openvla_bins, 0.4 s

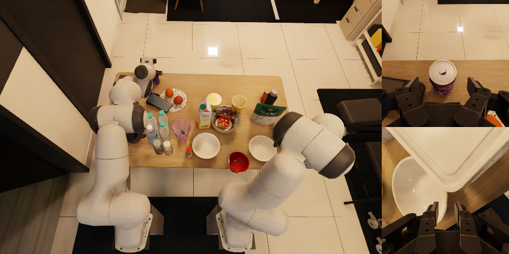R 496 174 1228, -36 9 93, 61 78 16, 26. L -245 -350 1416, 1 -23 97, 100 4 0, 72. Camera 1257, 2 -45 -89

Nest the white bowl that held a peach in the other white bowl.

128 128 129 128 128 128 79 128 127 129 128 128 128 215
